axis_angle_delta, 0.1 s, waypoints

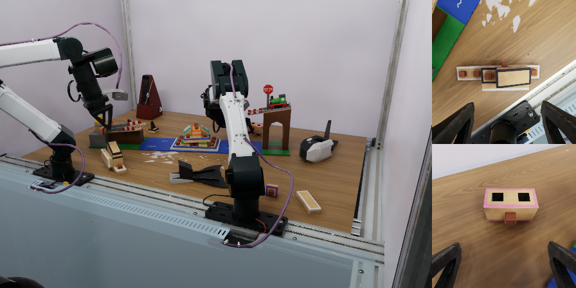R 547 -94 41, 76 -37 -54, -43 -90 1, 84. L 111 212 154, 22 -16 -96, -59 -81 0, 67. Camera -722 -550 503, 85 38 -37, 41 -91 0

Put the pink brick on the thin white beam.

right position: 0.6 -0.2 0.6; rotation: -0.09 -0.88 -0.47 2.6; gripper: 8.6
left position: 0.0 0.0 -0.1; rotation: -0.93 -0.37 -0.01 0.7
